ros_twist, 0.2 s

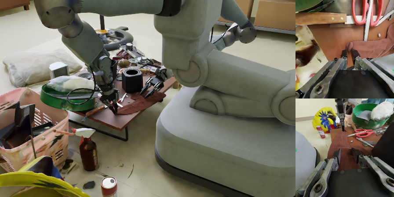R 191 10 27, 29 87 -41, 95 -32 0, 37. L 247 188 16, -5 -24 -97, -34 -91 24, 12. Camera -356 1030 709, 39 -76 -52, -89 -46 0

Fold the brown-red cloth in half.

right_twist: {linear: {x: -0.001, y: 0.001, z: -0.023}, angular: {x: 0.00, y: 0.00, z: 0.00}}
right_gripper: {position: 0.036}
left_twist: {linear: {x: 0.001, y: 0.002, z: -0.001}, angular: {x: 0.00, y: 0.00, z: 0.00}}
left_gripper: {position: 0.000}
